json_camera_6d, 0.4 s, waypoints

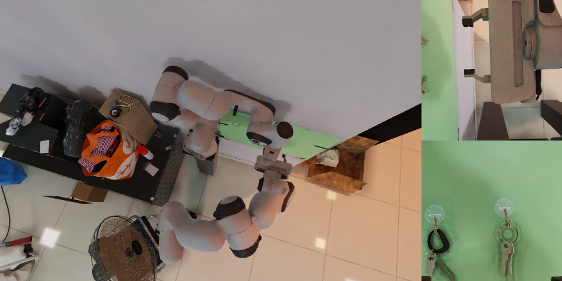R 381 80 1260, 28 -92 28, 96 27 -8, 78. L 284 39 1102, -1 28 96, -29 92 -27, 78. Camera 1561, 0 -29 -96
{"right": {"position": [0.381, 0.080, 1.260], "rotation": [0.005, -0.293, -0.956, 0.959, 0.273, -0.078], "gripper": 0.078}, "left": {"position": [0.284, 0.039, 1.102], "rotation": [0.958, 0.276, -0.074, -0.285, 0.919, -0.272], "gripper": 0.078}}

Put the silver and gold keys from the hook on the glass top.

{"right": {"position": [0.398, 0.055, 1.258], "rotation": [0.003, -0.293, -0.956, 0.957, 0.277, -0.082], "gripper": 0.072}, "left": {"position": [0.284, 0.039, 1.102], "rotation": [0.958, 0.276, -0.074, -0.285, 0.919, -0.272], "gripper": 0.078}}
